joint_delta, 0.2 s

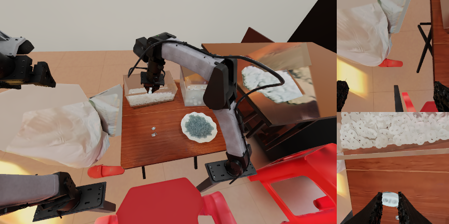R joints 38 129 129 -76 0 41, 381 -3 154, 18 15 -97, -3 -99 -16, 19. L joints 11 77 98 -85 7 11, 273 348 306, 44 -2 -90, -3 -100 1, 94. Camera -104 28 577, 62 -17 -77, -19 -98 7

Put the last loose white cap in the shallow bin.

R474552553558501436497
